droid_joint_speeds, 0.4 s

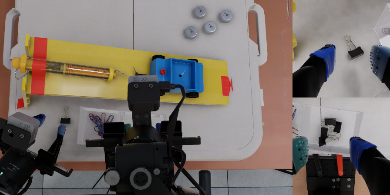R joints 6 3 -36 97 -3 -34 -75, 230 -17 110, 27 2 -96, 3 -100 -1, 41. L joints 11 -28 19 80 -17 -12 -4, 242 161 51, 71 -33 -63, -43 -90 -1, 39. Camera 204 -35 638, 16 3 -99, 1 -100 -2

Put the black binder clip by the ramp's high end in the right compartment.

[-0.26, 0.37, 0.29, 0.52, 0.28, 0.46, 0.17, 0.59, -0.13, 0.14, 0.08, -0.31, 0.09, 0.04, -0.17, 0.58]
